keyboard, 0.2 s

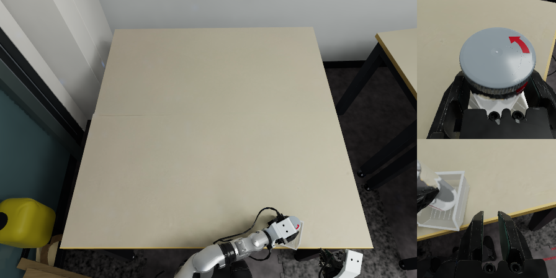R 369 981 116, -1 56 83, 94 29 -19, 15. L 278 994 205, 84 35 41, 44 0 -90, 53. Camera 1070, -1 87 49, 100 1 0

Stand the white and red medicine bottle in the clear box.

R> x1 L> f1 z23
